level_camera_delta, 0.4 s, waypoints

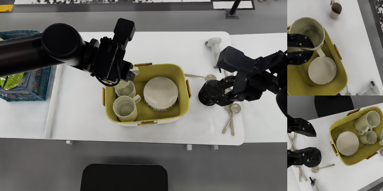R 221 604 224, -31 94 13, 37 -1 93, 31. L -91 613 304, 11 96 27, 93 0 -36, 7. Camera 845, -5 94 35, 100 5 0

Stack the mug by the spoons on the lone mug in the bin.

R500500499500500500501 L501542498500500500493
